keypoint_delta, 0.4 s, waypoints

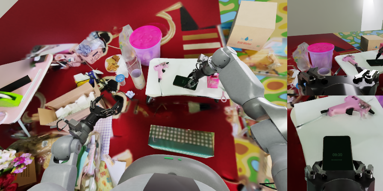R 136 790 519, -46 87 20, 41 0 91, 79. L -279 615 353, 41 27 87, 90 1 -43, 97. Camera 1013, -15 86 49, 99 17 0

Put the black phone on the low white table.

R501503501514500532486500468
